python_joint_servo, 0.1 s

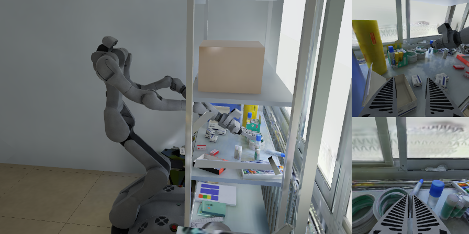R joints -43 9 -2 -46 1 -25 -15, 624 -167 85, 88 -9 -46, -10 -99 0, 8. L joints 90 24 -6 -121 -11 45 -35, 359 163 137, 76 -51 -41, -56 -83 0, 78. Base. Camera 308 -1878 828, -9 94 -34, 100 9 0
right.servo_j([-0.754, 0.152, -0.034, -0.811, 0.024, -0.435, -0.255])
right.gripper.move(0.008)
left.servo_j([1.579, 0.411, -0.109, -2.106, -0.197, 0.787, -0.615])
left.gripper.move(0.078)
base.move(0.000, 0.000, 0.000)

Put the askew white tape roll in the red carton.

right.servo_j([-0.839, 0.157, -0.045, -1.019, 0.024, -0.557, -0.262])
right.gripper.move(0.000)
left.gripper.move(0.080)
